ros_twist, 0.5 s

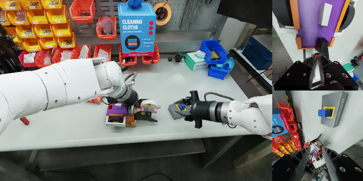R 461 -199 142, 62 53 -58, -63 -11 -77, 32. L 522 -42 107, 27 -41 -87, 95 -4 31, 0. Camera 96 17 658, 68 -8 -73, -12 -99 0

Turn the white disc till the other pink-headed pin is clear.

right_twist: {linear: {x: 0.000, y: 0.000, z: 0.000}, angular: {x: -0.15, y: -0.14, z: 0.15}}
right_gripper: {position: 0.032}
left_twist: {linear: {x: 0.000, y: -0.002, z: -0.026}, angular: {x: 0.00, y: 0.00, z: 0.00}}
left_gripper: {position: 0.000}
